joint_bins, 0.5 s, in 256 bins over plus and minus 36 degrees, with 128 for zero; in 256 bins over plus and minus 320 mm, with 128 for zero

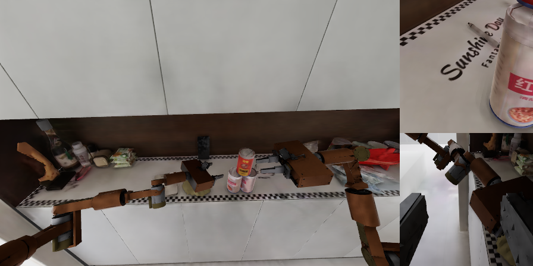R joints 125 -72 -72 -112 102 89 -35, 438 -195 292, 2 98 -17, 100 -2 0, 34. L joints 37 79 -26 -95 -4 30 -49, 591 -61 114, 46 -84 -29, -87 -49 2, 84. Base. Camera 114 3 618, 86 1 -52, 0 -100 -2

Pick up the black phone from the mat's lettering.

128 128 128 128 128 128 128 104 115 180 125 205 206 215 44 254 128 128 128
